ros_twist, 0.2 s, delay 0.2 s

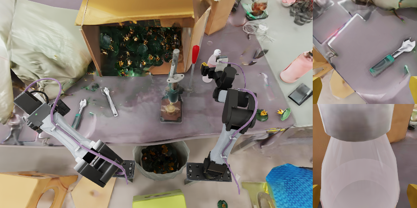R 549 -273 146, 98 14 -17, 14 -99 1, 92. L 179 478 211, 36 43 -83, 76 -65 0, 93. Camera -114 17 929, 46 1 -89, 4 -100 0

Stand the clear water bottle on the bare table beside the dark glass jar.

right_twist: {linear: {x: -0.002, y: 0.000, z: 0.016}, angular: {x: -0.01, y: -0.03, z: -0.02}}
right_gripper: {position: 0.053}
left_twist: {linear: {x: 0.000, y: 0.000, z: 0.000}, angular: {x: 0.00, y: 0.00, z: 0.00}}
left_gripper: {position: 0.093}
